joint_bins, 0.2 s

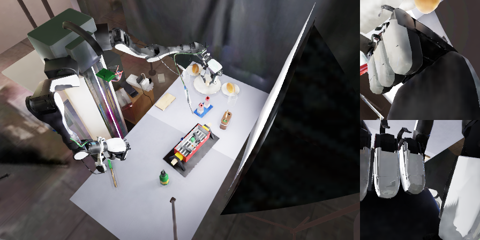R joints -85 -36 44 -21 64 -68, 257 -262 54, -27 19 -94, -58 -81 0, 39, tips 32 102 73, 35 37 78, 22 74 4, 40 70 -7, 51 71 -24. L joints -66 -16 103 -2 56 117, 435 441 54, 2 -86 -51, 100 1 1, 24, tips 35 -94 82, 36 -42 83, 20 -70 21, 33 -71 6, 48 -69 -7. Camera 799 -554 1161, -28 49 -83, 87 50 0

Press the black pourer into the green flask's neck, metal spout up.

128 128 128 128 128 128 119 128 128 128 128 128 128 128 128 128 128 128 128 128 128 128 127 128 130 128 128 131 0 128 128 128 128 128 128 128 128 128 128 128 128 128 128 128
